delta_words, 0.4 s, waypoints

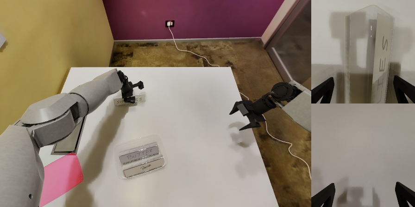R 361 637 299, -48 87 -14, -28 0 96, 79. L -160 813 553, 23 97 6, 20 1 -98, 79. Base. Head 0 58. Camera 838, -1 85 53, 100 1 0

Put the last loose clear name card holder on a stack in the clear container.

R down 1 near 1 tipaway 0 open 1 L right 4 down 10 away 3 open 1 B500500500
